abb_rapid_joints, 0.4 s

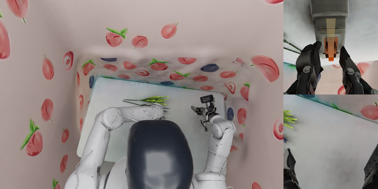R joints -86 -72 112 -116 -57 -24 66, 459 -347 209, 78 22 -59, 27 -96 0, 121. L joints -1 -99 37 -63 16 -32 -70, 405 46 60, 13 38 -92, -93 36 1, 30. Camera 69 34 1273, 39 0 -92, 2 -100 1
T_ROB_R: MoveAbsJ [-86.0,-72.1,112.4,-116.4,-56.8,-24.0,66.1], vmax, fine, tool0;
T_ROB_R: g_MoveTo 120.6;
T_ROB_L: MoveAbsJ [-1.3,-99.2,36.9,-63.0,16.1,-32.2,-69.5], vmax, fine, tool0;
T_ROB_L: g_MoveTo 29.5;

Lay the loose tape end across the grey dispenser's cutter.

T_ROB_L: MoveAbsJ [-6.9,-97.2,34.0,-69.2,11.7,-31.7,-73.6], vmax, fine, tool0;
T_ROB_L: g_MoveTo 34.5;
